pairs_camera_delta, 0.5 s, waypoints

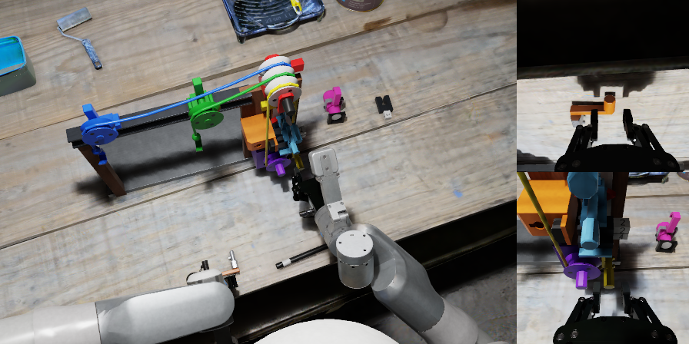R 97 2 989, -24 -57 78, 96 -26 11, 24. L -89 235 1013, -5 13 99, -97 24 -8, 30. Camera 1067, 0 -39 -92

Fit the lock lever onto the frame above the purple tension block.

R: position x=+0 y=+0 z=+0 rotation rx=-0.1 ry=-0.1 rz=-0.1 grip=+1 | L: position x=-1 y=+4 z=+18 rotation rx=-1.1 ry=-0.1 rz=+0.0 grip=+1
